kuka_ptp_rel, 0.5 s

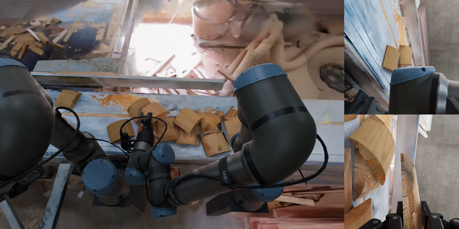R joints 12 -105 -122 -85 24 37, 290 151 233, 96 -4 -29, 29 11 95, 26. L joints 42 -93 -115 -129 82 86, 18 535 305, 73 -57 -37, 29 -23 93, 88. Camera -158 44 1037, 50 1 -86, 4 -100 1

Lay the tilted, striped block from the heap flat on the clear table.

R: PTP_REL {A1 -0.31, A2 1.19, A3 0.89, A4 -1.69, A5 -0.28, A6 -0.41}
R: GRIP(0.0)
